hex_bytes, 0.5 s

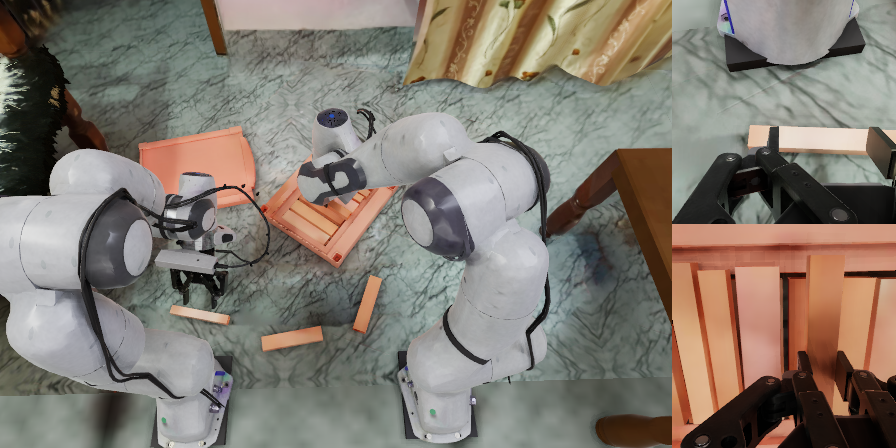R -8 1032 606, -3 100 -2, -59 -3 -81, 23. L -333 1044 301, -7 74 -67, -99 2 14, 69. Camera 1114, 1 89 46, 100 -2 0

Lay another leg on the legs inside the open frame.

7FC7D78A17FC808805FFF7B381788E7E37FE82335D
